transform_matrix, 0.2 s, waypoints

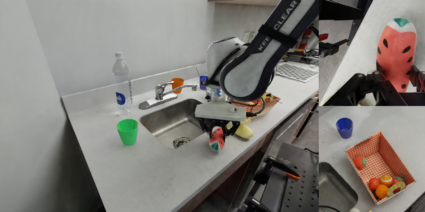R 387 -21 28, -14 -4 -99, 93 34 -14, 42. Camera 241 447 431, 59 -63 -51, -72 -69 0
matrix: -0.338 0.931 -0.137 0.387 0.941 0.336 -0.035 -0.021 0.013 -0.141 -0.990 0.028; gripper: 0.042

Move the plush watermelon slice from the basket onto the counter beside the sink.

matrix: -0.336 0.932 -0.139 0.383 0.942 0.335 -0.036 -0.023 0.013 -0.143 -0.990 0.030; gripper: 0.002
